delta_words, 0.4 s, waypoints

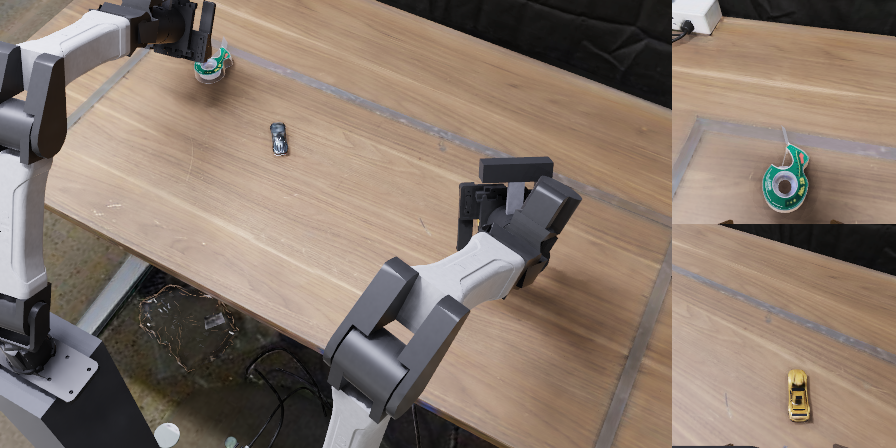R 231 966 663, -4 52 85, 100 0 4, 74. L -261 976 1051, 25 63 73, 95 0 -33, 73. Camera 1080, 0 82 57, 100 0 0

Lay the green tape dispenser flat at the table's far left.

R right 0 tipaway 0 close 1 L left 7 up 18 near 21 tipaway 1 cw 1 open 1
